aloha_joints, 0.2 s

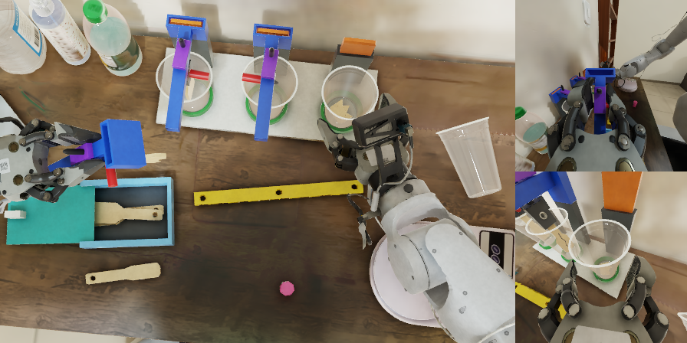R joints -65 -49 35 -91 -42 10 -4, 488 -103 79, 81 50 -30, 50 -86 -10, 94. L joints 91 -35 -75 -94 69 -53 48, 345 205 270, 31 -93 17, -95 -32 1, 19. Camera 227 -1 1007, 16 2 -99, 14 -99 0
[1.595, -0.608, -1.308, -1.640, 1.210, -0.932, 0.837, 0.16, -1.135, -0.848, 0.603, -1.584, -0.732, 0.170, -0.070, 0.78]

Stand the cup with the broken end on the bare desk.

[1.595, -0.608, -1.308, -1.640, 1.210, -0.932, 0.837, 0.00, -1.117, -0.870, 0.599, -1.557, -0.737, 0.161, -0.065, 0.78]
